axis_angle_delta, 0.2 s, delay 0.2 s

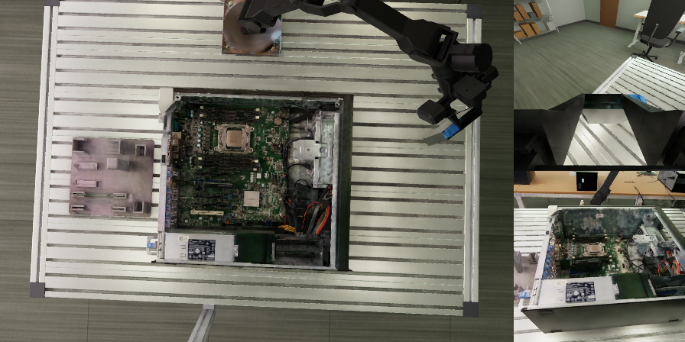R 314 477 196, 69 48 -54, 57 -82 -1, 59. Camera 467 -20 1399, -5 0 -100, 6 100 0

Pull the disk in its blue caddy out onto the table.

position: 0.0 0.1 -1.2; rotation: -1.00 -0.01 0.03 0.3; gripper: 8.6
